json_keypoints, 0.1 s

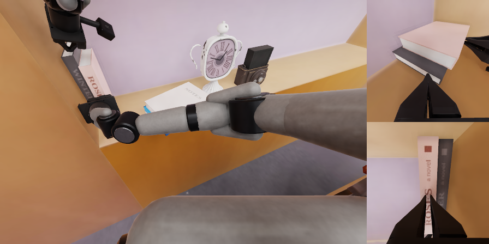R 487 356 117, 89 42 -21, -42 91 0, 8. L 519 396 278, 33 53 -78, -77 -32 -55, 0. Base. Camera 65 60 434, 70 1 -72, 0 -100 -1
{"right": {"points": [380.8, 306.4, 141.4, 493.2, 343.4, 116.7, 481.1, 369.1, 116.7]}, "left": {"points": [479.0, 332.2, 371.8, 511.3, 392.9, 273.0, 526.7, 399.3, 284.0]}, "base": [0.0, 0.0, 0.000]}

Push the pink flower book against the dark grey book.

{"right": {"points": [383.3, 304.7, 138.5, 495.5, 341.0, 112.2, 483.3, 367.2, 112.1]}, "left": {"points": [479.8, 334.1, 368.3, 510.4, 393.7, 268.2, 525.9, 400.4, 279.0]}}
